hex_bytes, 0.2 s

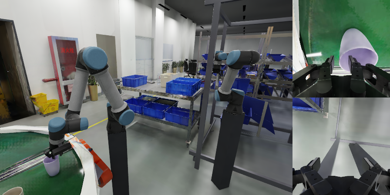R 816 281 1687, -1 100 1, 89 1 -45, 85. L -556 609 748, -32 91 27, -64 1 -77, 30. Camera 646, 0 30 95, 100 0 0

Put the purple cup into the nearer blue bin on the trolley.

8008008008008008000028267FA87C800800800A54
